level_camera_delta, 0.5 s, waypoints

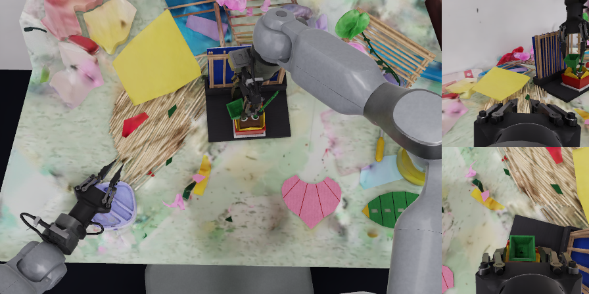R 43 1194 455, -22 97 -15, -34 6 94, 57. L -243 1175 303, 44 29 85, 86 13 -49, 21. Camera 1326, 0 96 28, 100 0 0

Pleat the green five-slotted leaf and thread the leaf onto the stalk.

R510456507500500500501 L500500500500500500501
